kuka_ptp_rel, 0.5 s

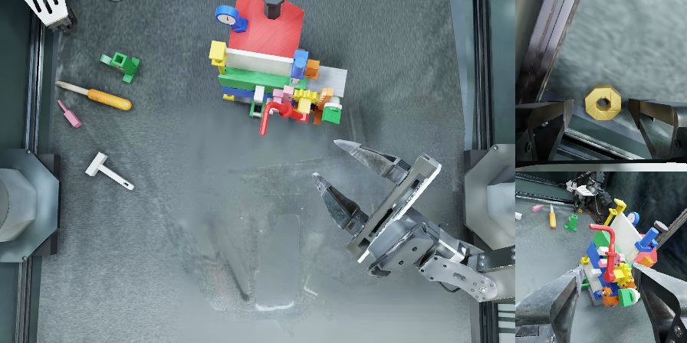R joints 23 -12 50 -98 61 99, 51 -92 234, 63 75 -20, 74 -49 47, 48. L joints 75 19 20 2 50 48, 371 381 13, -1 1 -100, -90 -44 1, 54. Camera 2 -2 719, 8 1 -100, -1 -100 -1

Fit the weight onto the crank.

R: GRIP(49.2)
L: PTP_REL {A1 -0.09, A2 -0.54, A3 0.44, A4 0.03, A5 0.02, A6 -0.62}
L: GRIP(0.0)
